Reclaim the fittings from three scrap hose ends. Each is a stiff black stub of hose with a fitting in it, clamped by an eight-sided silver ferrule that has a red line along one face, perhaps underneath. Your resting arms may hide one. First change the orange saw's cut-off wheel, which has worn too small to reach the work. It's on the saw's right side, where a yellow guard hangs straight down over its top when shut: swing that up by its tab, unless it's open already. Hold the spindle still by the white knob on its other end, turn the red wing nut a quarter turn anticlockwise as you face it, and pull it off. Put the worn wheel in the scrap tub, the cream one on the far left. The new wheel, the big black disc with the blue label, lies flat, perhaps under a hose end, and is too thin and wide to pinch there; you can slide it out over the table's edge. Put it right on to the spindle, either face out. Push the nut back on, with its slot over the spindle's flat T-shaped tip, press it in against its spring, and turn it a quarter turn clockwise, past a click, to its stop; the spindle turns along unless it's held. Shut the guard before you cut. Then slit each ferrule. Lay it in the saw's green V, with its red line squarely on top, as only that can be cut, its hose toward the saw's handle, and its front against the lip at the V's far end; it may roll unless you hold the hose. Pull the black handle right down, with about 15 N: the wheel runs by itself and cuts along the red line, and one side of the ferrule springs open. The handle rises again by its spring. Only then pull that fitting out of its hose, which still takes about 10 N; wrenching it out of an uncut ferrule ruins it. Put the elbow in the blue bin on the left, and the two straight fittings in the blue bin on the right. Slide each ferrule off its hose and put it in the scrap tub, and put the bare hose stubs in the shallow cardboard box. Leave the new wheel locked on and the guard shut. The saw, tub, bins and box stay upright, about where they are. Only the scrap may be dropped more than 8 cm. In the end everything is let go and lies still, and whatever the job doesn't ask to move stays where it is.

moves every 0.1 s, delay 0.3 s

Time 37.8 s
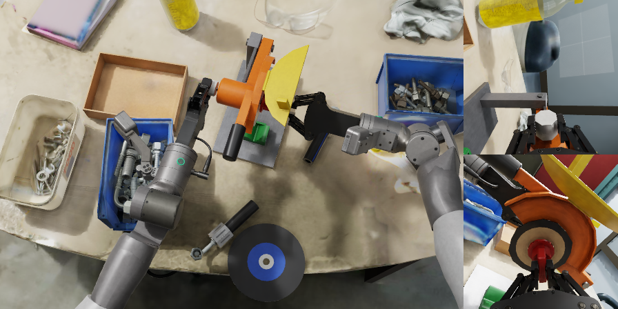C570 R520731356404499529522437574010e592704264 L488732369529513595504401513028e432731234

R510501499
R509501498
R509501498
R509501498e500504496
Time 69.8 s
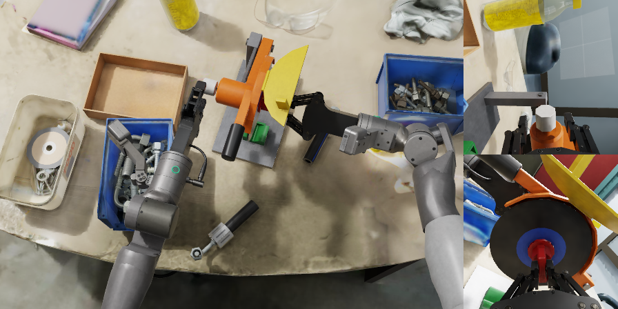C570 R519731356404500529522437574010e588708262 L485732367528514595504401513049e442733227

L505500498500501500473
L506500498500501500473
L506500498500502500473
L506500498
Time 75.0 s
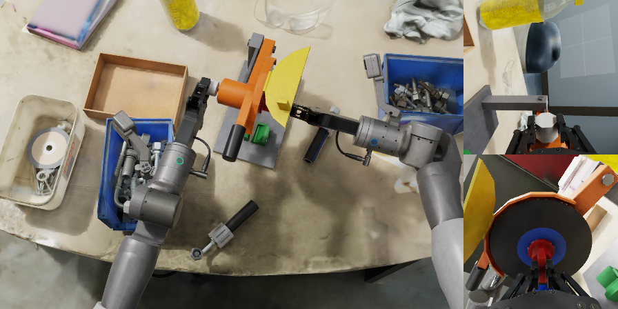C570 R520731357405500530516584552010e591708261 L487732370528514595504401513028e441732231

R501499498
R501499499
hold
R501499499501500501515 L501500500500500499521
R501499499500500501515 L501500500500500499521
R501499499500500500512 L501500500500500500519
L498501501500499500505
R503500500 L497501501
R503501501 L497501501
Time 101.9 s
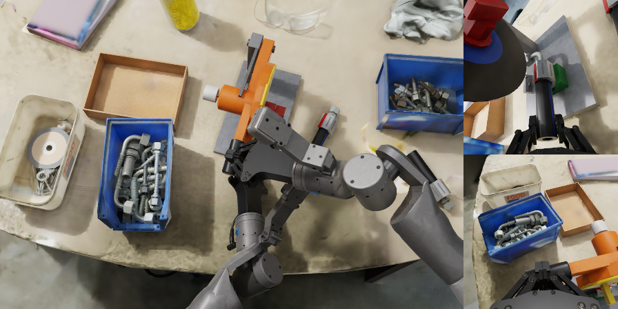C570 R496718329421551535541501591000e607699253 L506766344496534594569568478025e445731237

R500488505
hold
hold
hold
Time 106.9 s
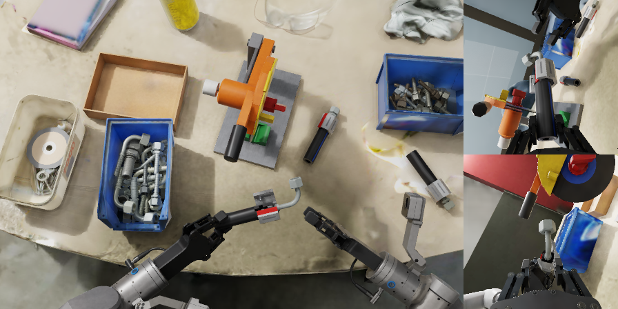C570 R531730306418481555508590543031e611705204 L498738306578503562524591466025e384699229

R497509504498501501500 L503495499
R490505508 L503496499
R484499511 L502497499
R481495512 L502497499
R480494512 L502497499
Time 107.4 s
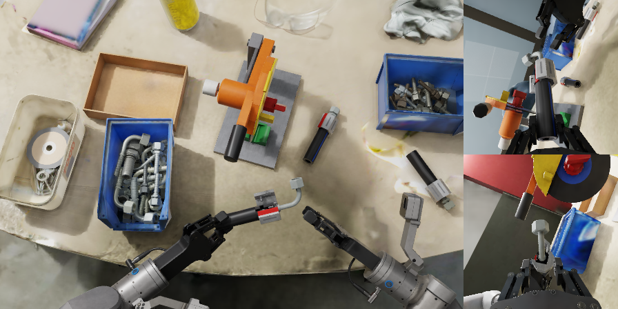C570 R530732307419482556508591541031e610706204 L498737306579502562524591466025e384699229

R488495507500500500468 L502497499
R495496502500500500468 L502497499
R498499500500499500480 L501498500
R500501500500500500492 L501498500
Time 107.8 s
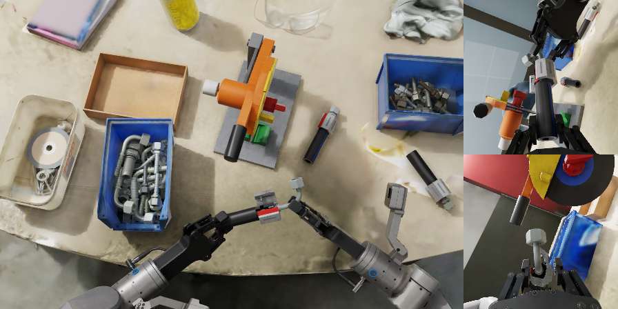C570 R524732311419482556508591541026e607710207 L498737305579502562525591466025e384699229

R500501500500500500492 L501498500
R500501500500500500492 L501498500
R507500501 L501498500
R513499502
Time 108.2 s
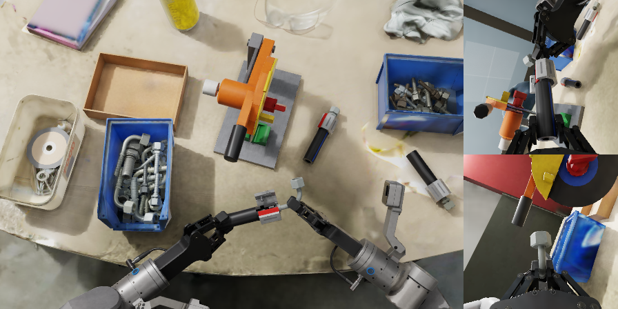C570 R523731312419481556508591541009e606710208 L498737305579502562525591466025e384699229

R518499504
R522500506 L498501502
R521500505 L498502502
R519500504 L498502502
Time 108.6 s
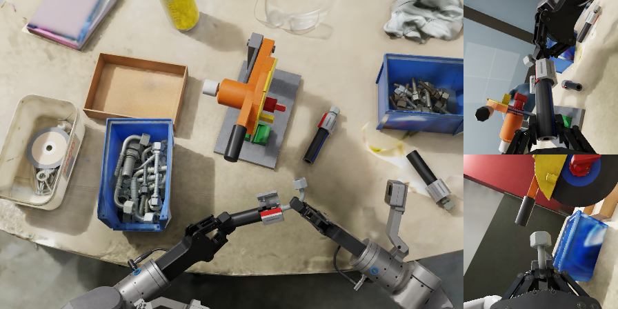C570 R525729311419480555506591542009e607709208 L499736305579501561525591466025e384699229

R513501503 L498502502
R512501503 L497502502
R510501502 L498502501
R509500502
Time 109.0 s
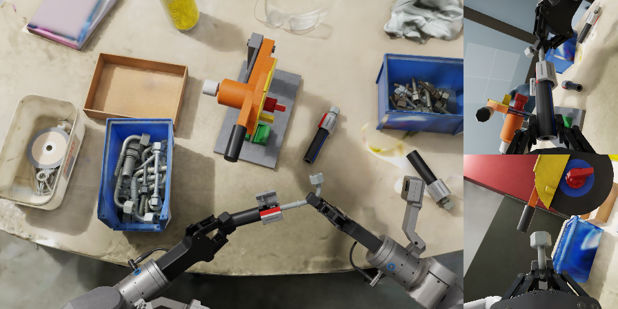C570 R532728313419481555507591542009e610707208 L499736305579501561525591466025e384699229

R508499501 L500502500
R508498501 L500502500
R508498501 L500502500
R507499501 L500502499
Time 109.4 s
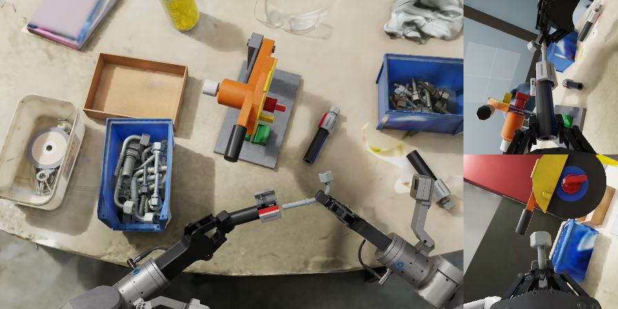C570 R535729314419482556508591541009e611706208 L499736305579501562525591466025e384699229

R504499501e498501497 L500502499
L500502499
L500502499
L500502499
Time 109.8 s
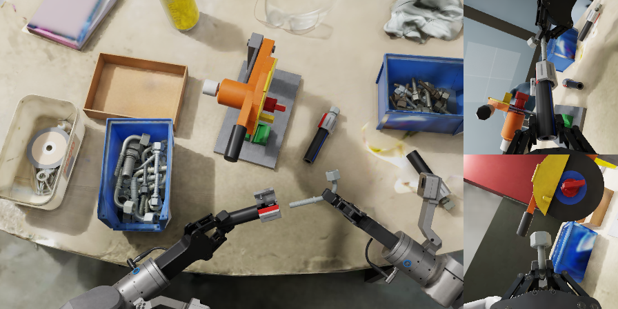C570 R538728315419482556508591541009e612705209 L499736306579501562525591467025e384699229

L500502499
L500502499
L500502499
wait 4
R479491496508498489492 L482508487499499497490
R457481493517497479492 L464516474498499494490
R447472491521495476492 L454526467496499494490
R446473491520495476492 L454525466497499494490
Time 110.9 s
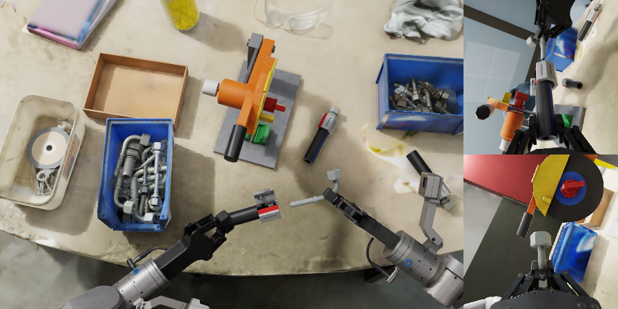C570 R537728315418484556511590543009e611705208 L497736305579500562527590467025e383698228

R447474494520495476492 L454524466497499494490
R446476497519494475492 L455524467497499494490
R446480502518494474492e490515532 L454524468497499494490
R445481506517494474492e482521541 L453523468497499494490
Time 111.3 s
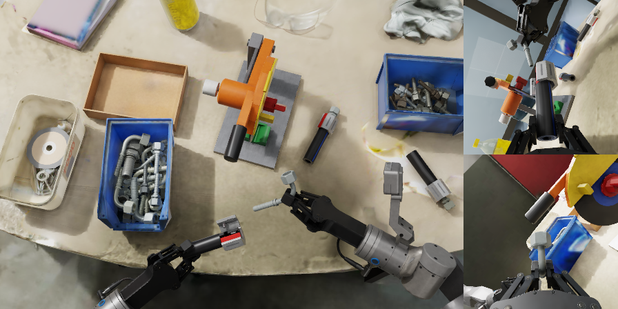C570 R517721311413500548536566566009e613704211 L481743292577493563537586465025e380692223

R445482509516494474492 L450513487496498496490
R444482509517493474492 L448503505494497498490
R447487511518493474492 L451489524495497500490e490473498
R450493512518493474492 L457482534496497502490e490469500
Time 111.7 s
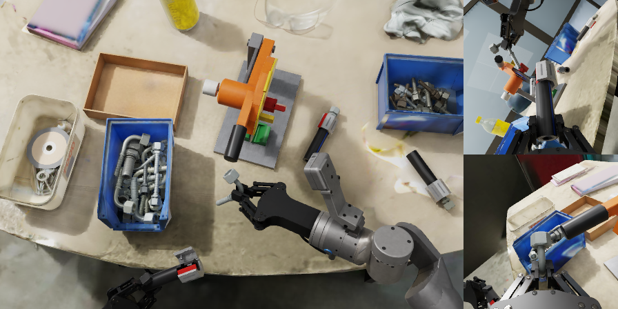C570 R496717312414524545550530581009e608709225 L462751280576487564546581462025e378689220

R456504515518494474492 L459477539496496502490
R460512516518495474492 L461477538496497502490
R465522517518495473492 L462476539497497502490
R468525518518494473492 L461476539497497502490
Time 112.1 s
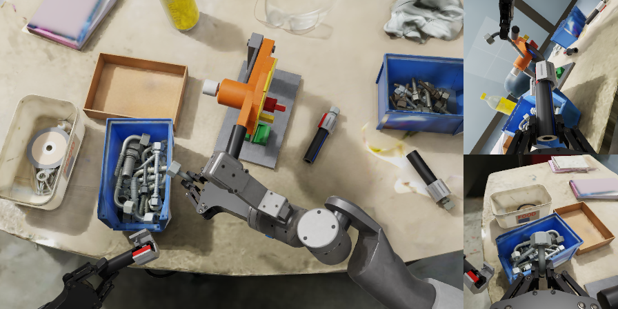C570 R477715317424545547547489587009e594712250 L443747289572493569548577458025e375679220

R471529520519495472492 L460476539496497502490
R471529521519495473492 L459476539496496502490
R477533517513496480492 L460481541495497502490
R485535515508498488492 L460486542493497502490
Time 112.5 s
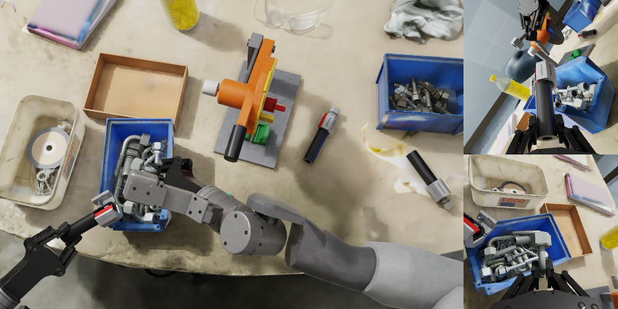C570 R463724324440557556530451582009e579705270 L427739303569499572549574454025e373668222

R491538511504499494492 L461496544489498503490
R494538508 L462505545485499503490
R497538508 L462510547483499503490
R497538508 L460512551481498502490
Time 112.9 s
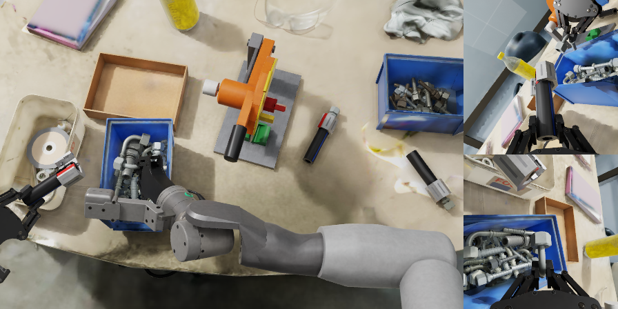C570 R455737330451559564513432573009e567700278 L411734319566509575550569447025e373663223

R498524504 L460510554481499506490e508543517
R500510501 L461508555482500509490e513547529
R502506500499501499518 L473495542493504517490e509525524
R503506500499501499518 L489483527505509524490
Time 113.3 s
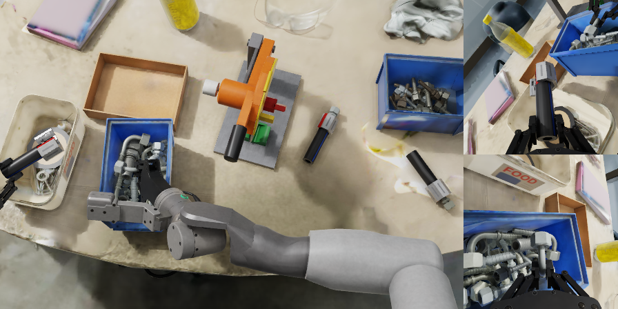C570 R452749333451559564512431572009e563703276 L397741333564531570547557432025e373670226

R503504500499500500515e501496503 L499484515507512528490
R501502500e502495504 L503488510506513528490
L505487509507513528490
L504488509507513528490
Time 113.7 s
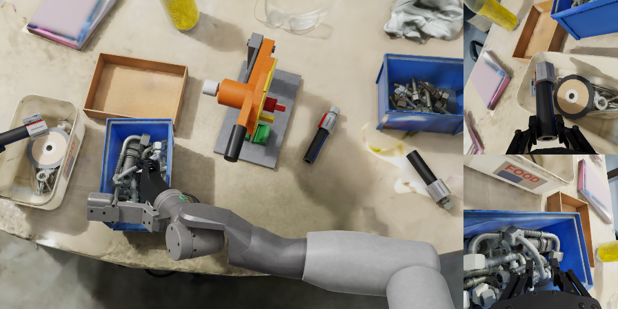C570 R452751333451559564512432572024e563703276 L388743345557556561523560424025e376678233

L508490508506516526490
L511492508506518525490
L514494509506520524490
L515495508506521523490
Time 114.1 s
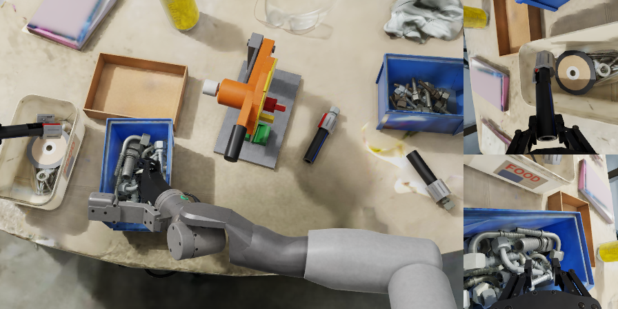C570 R452751333451559564512432572025e563702277 L388740348541573556480566428025e375675233

L515496507506521523490
L515496507506521523490
L516496507505521523490
L516496507505520523490
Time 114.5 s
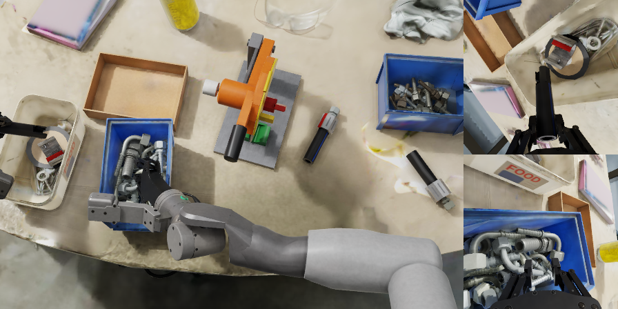C570 R452751333451559564512432572025e563702277 L392739351527582551439555444025e376676236

L512496505503512513490
L508497502501504503490
L501499501
hold
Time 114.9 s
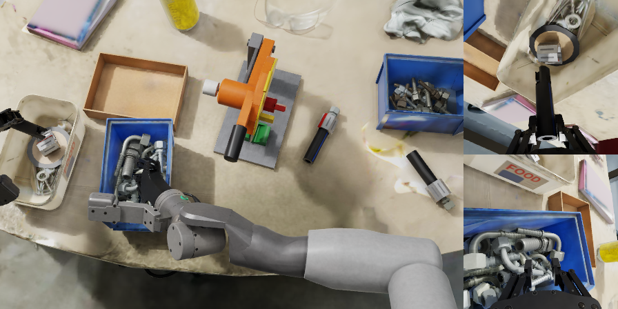C570 R452752333451559564512432572025e563702277 L396738353514586550412533467025e377677239

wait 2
R503479496 L502479502498493490490
R506458492 L503460502495486479490
R505443490 L505465512496479479490
R505443490 L510483517495476483490
R523471489500501503520 L523500518494476483490
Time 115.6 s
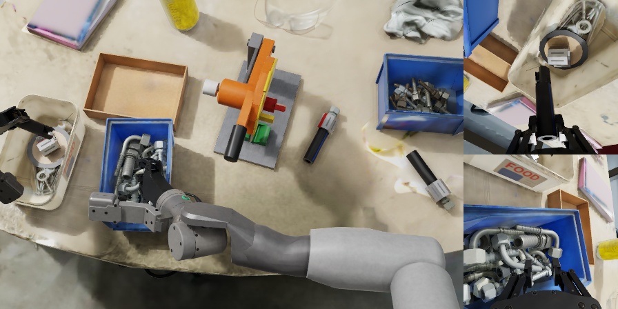C570 R454747332452560564512432573025e565701278 L399734353520586548417540462025e377677241

R541499487500502505520 L524505520494475484490
R554520485498503505513 L525509519493475485490
R552519483497503505500 L525508518493475485490
R553518484497503505500 L523507516493475485490
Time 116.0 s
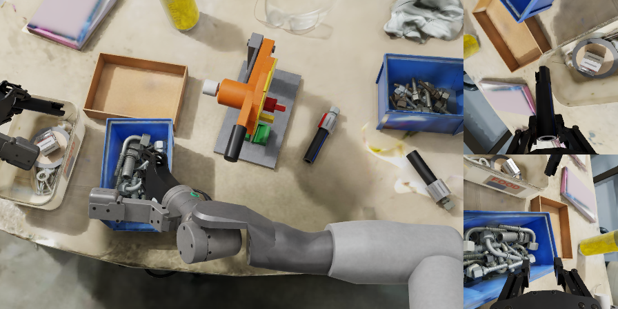C570 R461732328451558565515432572037e573697278 L404729359524583550448555434025e379679245

R552518484498503506500 L522507515492475485490
R554519486498504505500 L521508514491475485490
R554519485497504505500 L522507514491475485490
R554517490496506505500 L521508514492475485490
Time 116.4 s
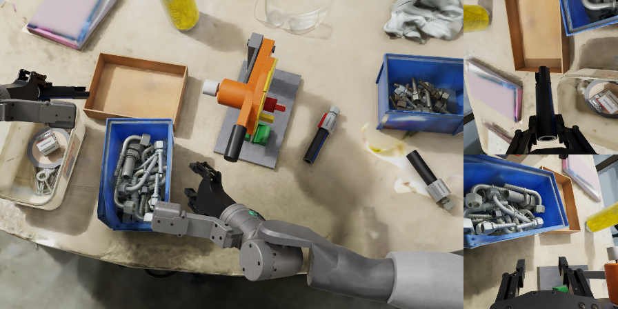C570 R482739323449556565523436573044e594700265 L413733366523583550489553416025e385685253

R556517495494509504500 L522509515492475485490e518506519
R556513503492512504500 L522513516491475486490e521506521
R556511509491515504500 L522515517491475487490
R555508513491517504500e514491475 L521522515493479488490
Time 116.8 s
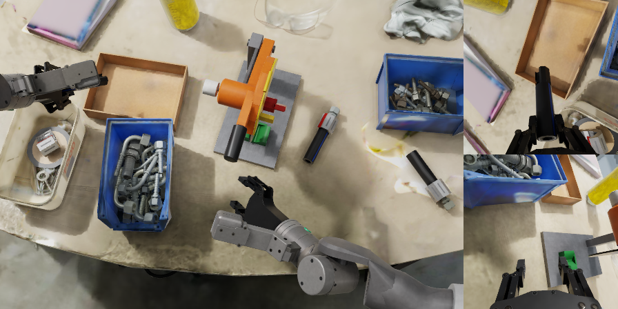C570 R504746320450556566533442574044e612695250 L421737371523584548531541414025e392690261

R555509515490517504500e511493477 L517527514495484491490
R556510515490517504500 L509533508497491495490
R557509516490517503500 L506535505499497498490
R557508515490517503500 L502536503
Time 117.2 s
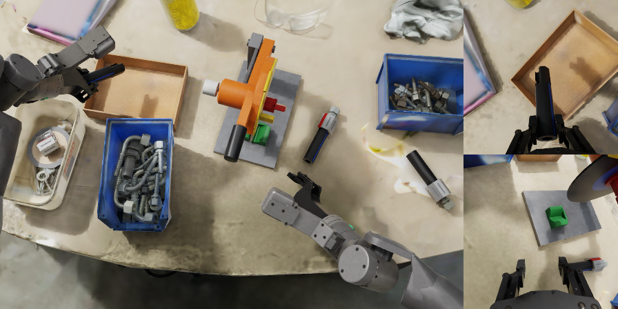C570 R526751324460562567552455572044e620689240 L429744378522585547563524426025e402694268

R557507514490516503500 L503535503
R558506510489513503500 L501521501
R559504508489511504500 L500508500
R560501507490509504500e507484488 L499501501500500499515
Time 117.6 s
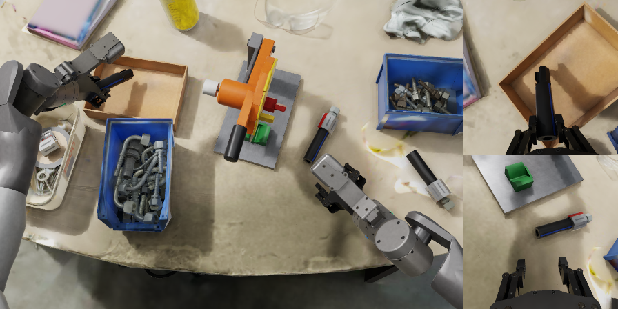C570 R548754330472571565571469564044e623684235 L431758380522585547567522429025e408699270

R560499505491508504500e506485489 L499500500500500500515
R560501502490508504500 L499500500500500500514
R560502501490508504500
R560500503490508505500
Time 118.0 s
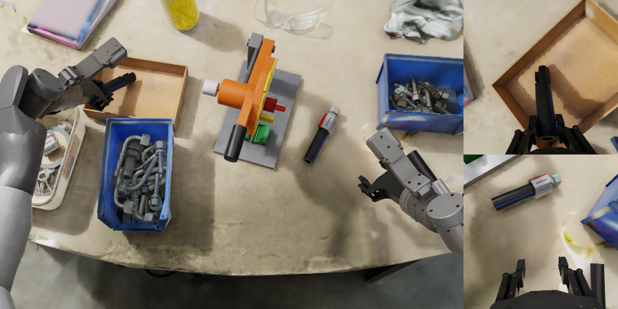C570 R570756333476579556581484557044e626678231 L432761381523585547567521429030e409700270

R561499503490508505500
R539498504495505502500
R514498503
hold
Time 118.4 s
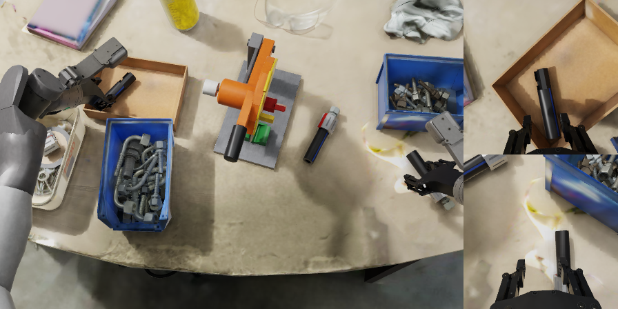C570 R593757333475585546587499550044e628673230 L432761381523585547567521429039e409700270

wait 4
R499513502 L499485498
R500526504500498500500 L498470496
R500532503 L498463498
R501522501 L500474499
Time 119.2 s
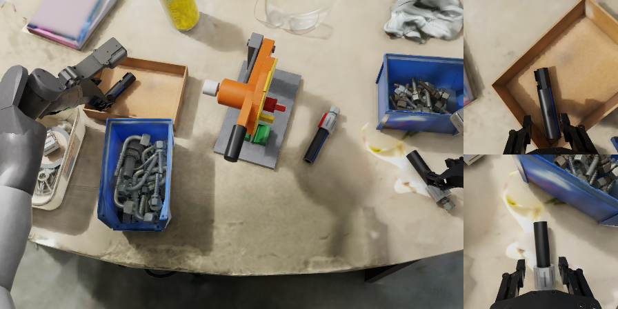C570 R600757335476586545588500547044e627673230 L431761380523586547567521429039e409699270

R500514501 L500480499
R501511503 L500481498
R500510502 L500481499
R500508502 L500485498
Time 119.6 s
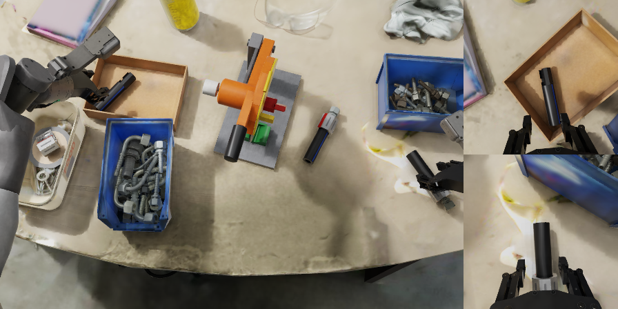C570 R600766336475586544587500549044e626678233 L431750379523585547567521429039e405696270

R501506502 L500488498
R501505502 L500490499
R501504502 L501492499
R500504501 L500493499
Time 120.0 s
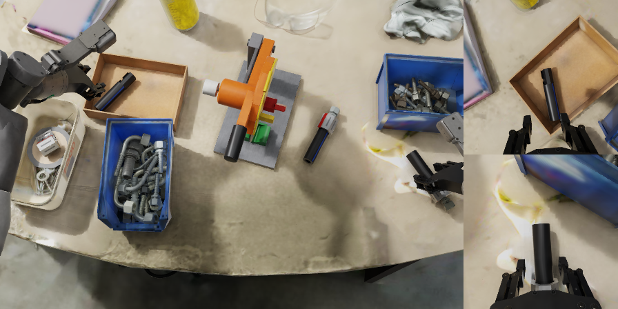C570 R599770337475586544587500549044e625681234 L430743378523585547568521429039e403694269

R500504501 L500493499
R501504501 L500493499
R501503501 L500495499
R501501501500500500460 L500498500
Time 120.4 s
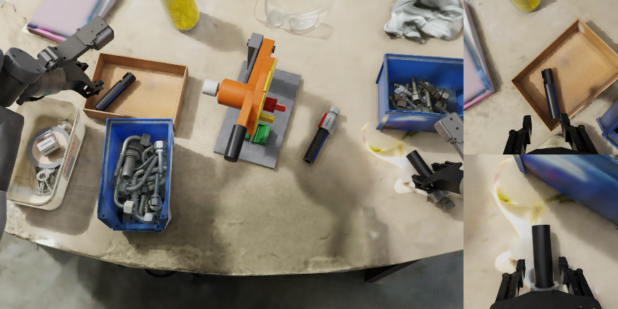C570 R599772337475586544587501549044e624682235 L430740378523585547568521429039e402693269

R501500501500500500460
R502500500500500500467
R501500500500500500476
R501501500500500499476
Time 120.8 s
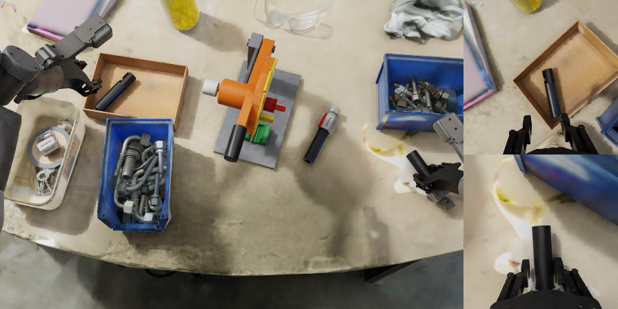C570 R599772337475586544587501549029e624682235 L430738378523585547567521429039e402693269

R501501500500500499476
hold
hold
hold
hold
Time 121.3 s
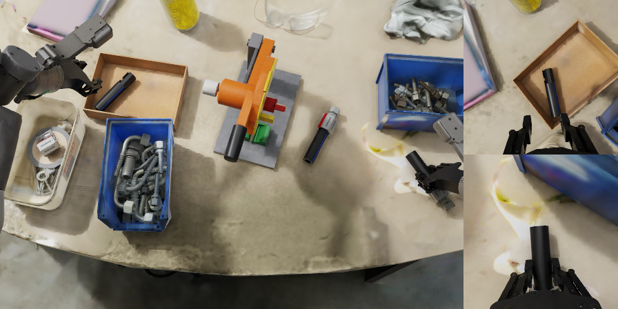C570 R599772337475586544587500549025e624681235 L430739378523585547567521429039e401693268

R501476498 L510496479497501488505
R500452496501499500490 L519492458495502476505
R481450496513492499490 L517491449495501472500
R462465491522485498490 L518492447495501472500
R448485480523481498490 L519492447494501474500
R449491479524480497490 L518493448493500475500e486515457
R447494478525480497490 L520493448491498476500e490514456
